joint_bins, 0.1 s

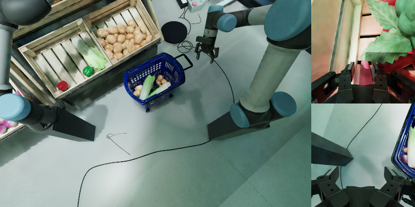R joints -168 -66 111 -105 -83 232, 366 -352 618, -52 1 -86, 57 75 -33, 85. L joints -200 -31 34 -144 -75 49, 1011 442 904, 80 -1 -60, -53 -48 -70, 34. Camera -221 -29 1475, 33 -1 -94, -1 -100 0

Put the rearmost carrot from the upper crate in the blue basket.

128 128 128 128 128 128 255 128 128 128 128 128 128 101
